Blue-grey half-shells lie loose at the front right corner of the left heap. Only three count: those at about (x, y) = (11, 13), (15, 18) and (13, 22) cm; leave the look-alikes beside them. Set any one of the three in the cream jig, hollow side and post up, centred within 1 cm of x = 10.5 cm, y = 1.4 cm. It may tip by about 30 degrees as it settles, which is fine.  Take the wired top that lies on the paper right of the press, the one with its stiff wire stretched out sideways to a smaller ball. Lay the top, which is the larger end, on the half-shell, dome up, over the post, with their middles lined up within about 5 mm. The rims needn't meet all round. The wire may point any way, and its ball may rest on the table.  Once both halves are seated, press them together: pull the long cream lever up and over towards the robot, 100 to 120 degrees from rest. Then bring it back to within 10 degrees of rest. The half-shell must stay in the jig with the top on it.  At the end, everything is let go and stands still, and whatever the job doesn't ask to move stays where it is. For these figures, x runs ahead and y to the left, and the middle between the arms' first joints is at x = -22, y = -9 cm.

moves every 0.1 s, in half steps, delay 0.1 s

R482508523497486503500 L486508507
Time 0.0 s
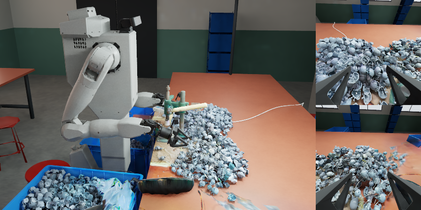C520 R537682606593534488488497401089e378674630 L547686728592537488488497401089e389674740

R463518545493474505500 L476516513
R466516531493480505500 L479516512
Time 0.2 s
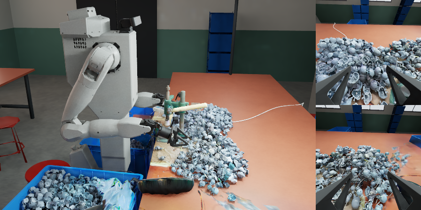C520 R535682611594535496497496400089e375673627 L545687730592537488488498401089e387673740

R463522526493480505494 L477518511
R462518542493472505494 L475516513e474486525
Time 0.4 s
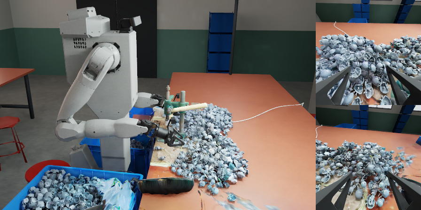C520 R531685613593537500502494400088e372671623 L543689730592538488488498401089e385672741

R472512531493478503500 L483510512e482488527
R467516527493480505500 L478514514504500501494
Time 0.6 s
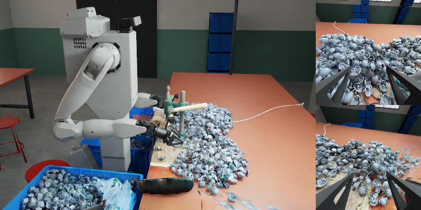C520 R528686618592538508512492401083e369669619 L541689731592537487488497401089e383671742

R462518542493474505500 L474518517502498500494
R472514535495480503500 L481514510
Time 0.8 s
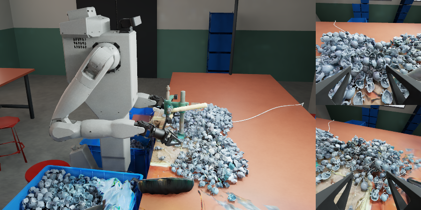C520 R525688624590540517522490403083e366667614 L539691733592537488488498401084e380669744

R467516527493480505493 L477516511
R462518542491472504493 L475516513
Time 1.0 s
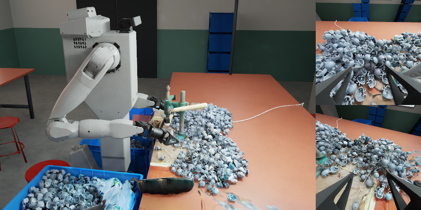C520 R521690626588542521528489405080e364665609 L536693734592538489488498401084e378668744

R472512533493478503500 L483512512
R469514528493480503500 L478516514502500500494
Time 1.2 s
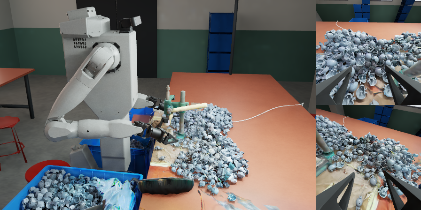C520 R519691631586543528537487408076e364663606 L535693735592537489489498401084e377667745

R462518542493472505500 L475518513502500500494
R470512534495478503500 L481512510
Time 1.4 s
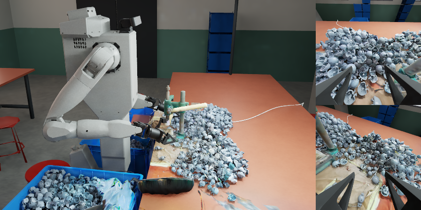C520 R516692634583545533543486411076e363662602 L533694736592537489489498401079e375666745

R471514526493480503493 L476518513
R464516541493474503493 L475518513
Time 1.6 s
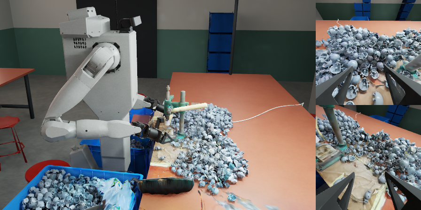C520 R512694638579547539551485415075e362660597 L530696737592538490490499401078e372664745

R472512533495478503500 L481514512
R473512529493478503500 L479518512502500502495
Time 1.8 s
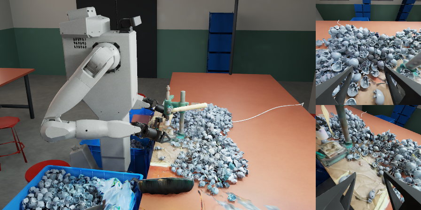C520 R509696643574549546559485421069e362658594 L528697739592537490490499401078e371663746

R466516539491474504500 L477518511500500500495
R472512533495480503500 L485512511
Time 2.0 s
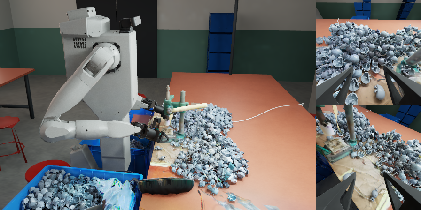C520 R505698646570551550565484426069e363657590 L526699740592538490490499401075e369662746

R475510527495480503493e519488453 L488520509
R469514538493474503493e526490449 L490522506
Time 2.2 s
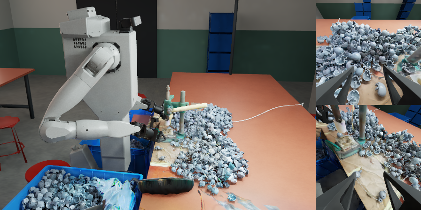C520 R502699651564554555571484432066e365656585 L524701741592538490490499400074e368661746

R475512529493478503500 L493516505
R486518517494484501500 L501514504
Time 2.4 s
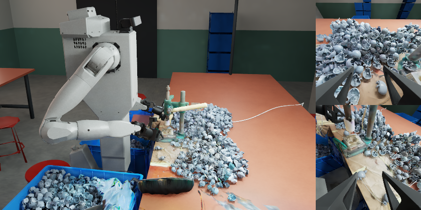C520 R498701655558556559577485439062e366655582 L523703741592538490490499400074e367660746

R489526520496486499500 L503518503
R486528524498486502500 L506518501
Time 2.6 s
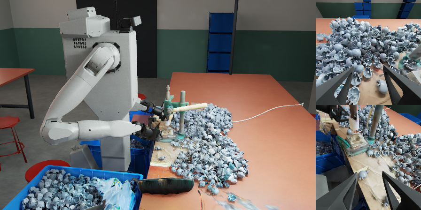C520 R497702657555556561580483443062e368655580 L523704741592538490490499400074e367660746

R496526507498494502500 L506514501
R503524503 L508508500
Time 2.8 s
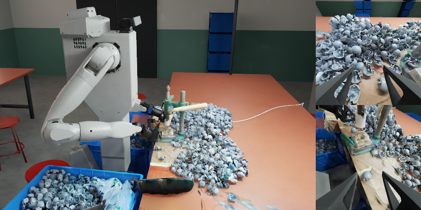C520 R495706660552558563583484447062e370656579 L522707742592539491490499400074e367661746

R506520501 L509506498
R503518503 L507506497
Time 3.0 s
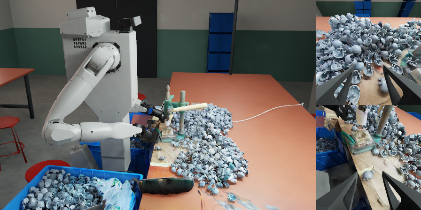C520 R495708660551558563583484447062e370656580 L523708742592539491490499400074e368661746

R503514503 L506504499
R504514501 L506504499
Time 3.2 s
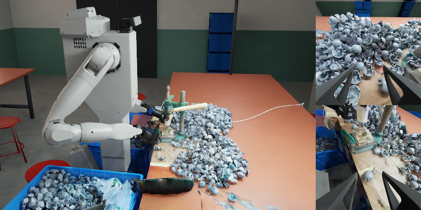C520 R495709661551558563583484447062e370657580 L523708742592539491491499400074e368661746

R504514501 L506504499
R503514503 L506504499
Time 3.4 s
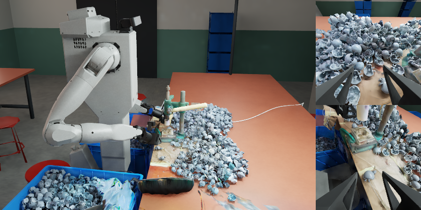C520 R495710661551558563583484447062e370657580 L523709742592539491491499400074e368661746

R504508501 L507502497
R504502499 L505500497
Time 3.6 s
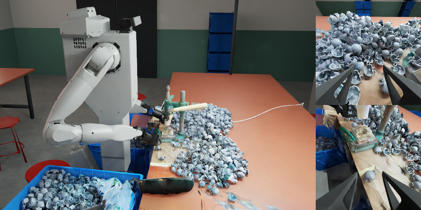C520 R495712661551558563583484447062e371657581 L523709742592539491491499400074e368661746

R505500497 L505498497
R505500497 L504498499
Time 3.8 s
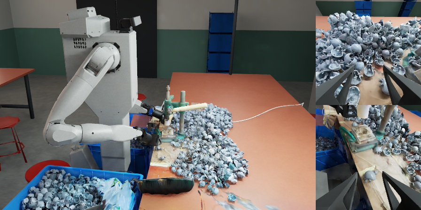C520 R495712661551558563583484447062e371658581 L523709742592539491491499400074e369662746

L504498499
L504498499
